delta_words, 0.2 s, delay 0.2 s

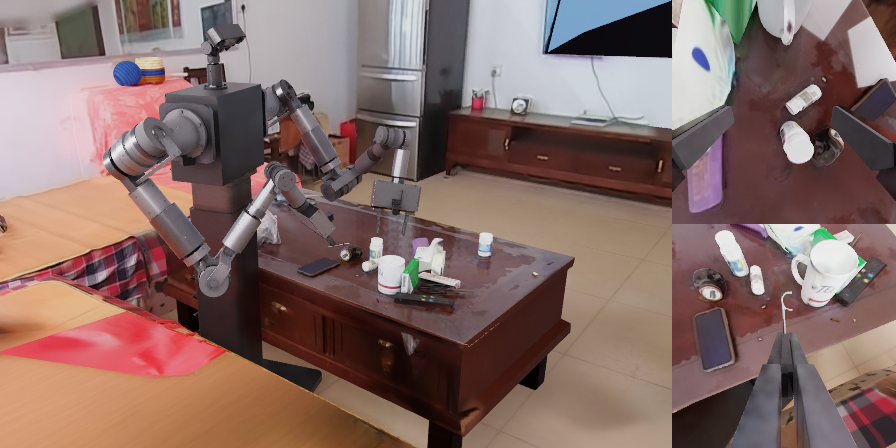R -13 713 1794, 52 81 28, 48 -1 -88, 0. L 177 739 1961, -14 96 -25, -99 -16 -6, 80. Camera 873, 0 34 94, 100 0 0

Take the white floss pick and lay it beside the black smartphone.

R right 0 L left 76 up 18 near 93 tipnear 12 cw 36 tipleft 1
